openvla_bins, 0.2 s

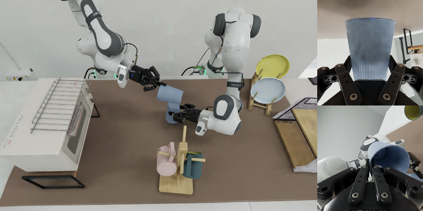R 22 -95 830, 91 39 -13, -29 83 48, 6. L 82 22 996, -79 -23 56, -59 52 -62, 73. Camera 916, 1 -61 -80

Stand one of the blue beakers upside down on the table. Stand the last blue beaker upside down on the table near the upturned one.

128 128 128 128 128 128 0 112 130 129 147 117 116 94
